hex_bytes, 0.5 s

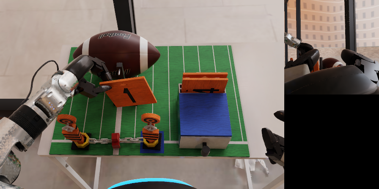R 237 541 251, -68 -41 61, 66 2 75, 39, tips -14 59 130, -15 107 127, -48 44 59. L -117 585 379, 67 73 -12, 7 10 99, 5, tips 6 82 120, 7 94 126, 47 44 55. Camera 757, -5 85 52, 100 5 0

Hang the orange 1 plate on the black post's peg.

8048017FA7FB80180688280080080080080080080080080085E8A18028049507DDFFF800800800800800800800800800
